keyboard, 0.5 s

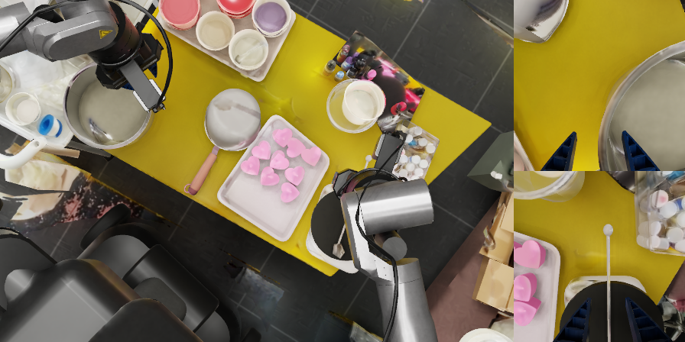R 192 1181 13, 4 99 13, 94 0 -34, 31. L -216 1194 223, 17 96 -22, -80 1 -59, 39. Camera 1287, 0 100 4, 100 0 0

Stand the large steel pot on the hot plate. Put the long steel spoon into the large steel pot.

R> d4 f46 w8 e1 x9 L> d3 f22 s5 x39
